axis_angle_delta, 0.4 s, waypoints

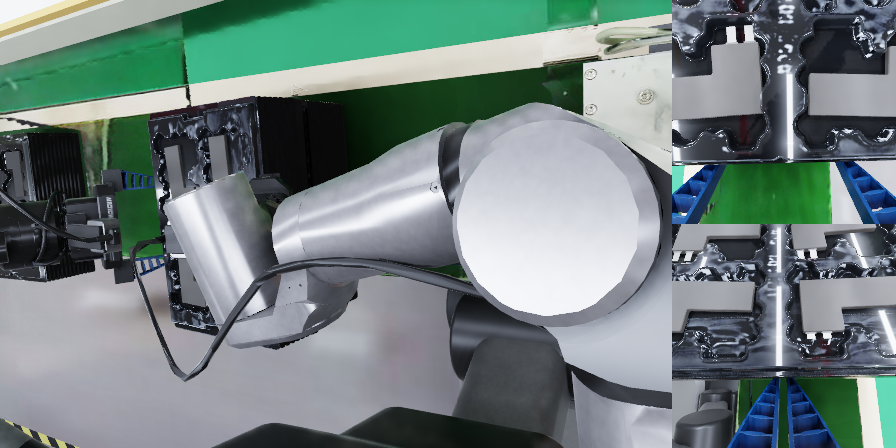R 229 234 226, -1 52 -86, 100 2 0, 7. L 225 469 200, 1 -51 -86, -100 -2 0, 101. Camera 304 -195 781, -12 53 -84, -6 -85 -53

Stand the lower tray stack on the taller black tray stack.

right position: -0.3 3.3 0.9; rotation: 0.99 0.09 0.10 3.5; gripper: 0.6
left position: 0.5 -0.4 -0.2; rotation: -0.98 -0.11 -0.16 3.7
